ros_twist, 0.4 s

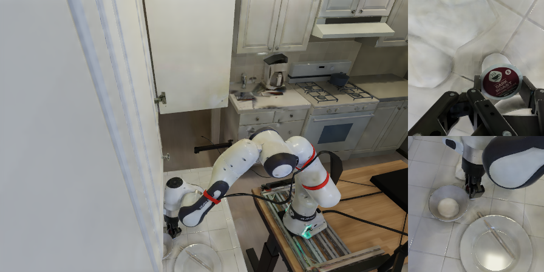R 659 -99 44, 14 5 -99, -34 94 0, 50. Camera 656 510 1082, -21 -77 -60, -96 26 0

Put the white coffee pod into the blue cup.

twist: {linear: {x: -0.018, y: 0.001, z: 0.062}, angular: {x: 0.01, y: 0.02, z: -0.02}}
gripper: {position: 0.009}
